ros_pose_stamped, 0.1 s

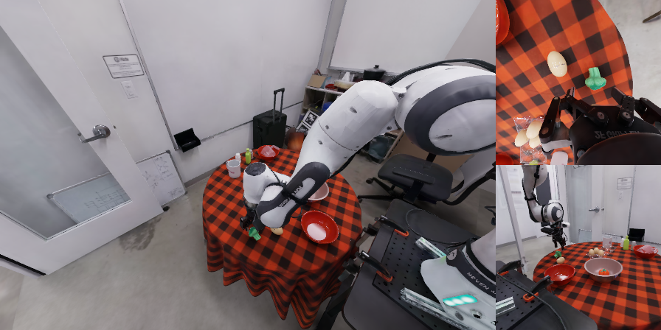R 571 235 66, 0 0 -100, 18 98 0, 83. Camera 290 520 748, 58 -52 -63, -68 -73 -3
pose: {position: {x: 0.5714, y: 0.2346, z: 0.0664}, orientation: {x: -0.093, y: -0.996, z: 0.001, w: 0.001}}
gripper: {position: 0.0834}

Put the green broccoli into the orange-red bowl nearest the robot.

pose: {position: {x: 0.5714, y: 0.2358, z: 0.0652}, orientation: {x: -0.089, y: -0.996, z: 0.000, w: 0.002}}
